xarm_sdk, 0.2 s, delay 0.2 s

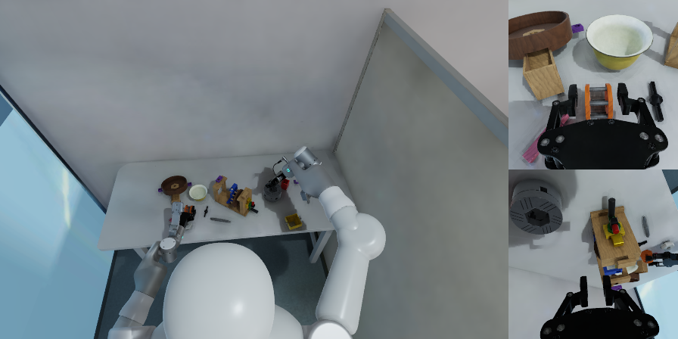R 617 -150 204, 20 46 -86, -81 58 13, 19. L 593 234 44, 94 -10 -34, -11 -99 -1, 45. Camera -57 -51 1142, 63 -3 -78, -3 -100 1
right.set_servo_cartesian([617.5, -150.2, 203.9, 171.7, 29.3, -129.7])
right.set_gripper_position(225)
left.set_servo_cartesian([593.3, 234.1, 43.7, -178.8, -70.2, -7.3])
left.set_gripper_position(545)

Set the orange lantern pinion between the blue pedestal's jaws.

right.set_servo_cartesian([617.6, -150.4, 204.0, 171.7, 29.4, -129.7])
right.set_gripper_position(223)
left.set_servo_cartesian([595.5, 232.7, 43.0, -179.5, -70.2, -6.7])
left.set_gripper_position(6)
